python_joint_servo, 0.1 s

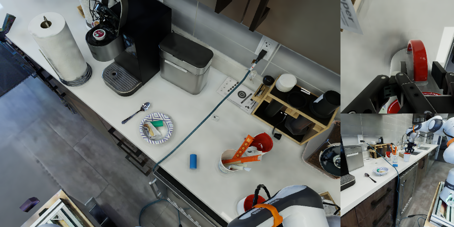R joints -51 46 17 -64 -1 97 -130, 566 -417 80, -5 28 -96, -100 -3 4, 42. Camera 323 -171 944, 34 30 -89, 67 -75 0
arm.servo_j([-0.890, 0.803, 0.303, -1.112, -0.013, 1.701, -2.264])
arm.gripper.move(0.042)

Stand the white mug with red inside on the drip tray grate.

arm.servo_j([-0.901, 0.818, 0.311, -1.105, 0.000, 1.720, -2.288])
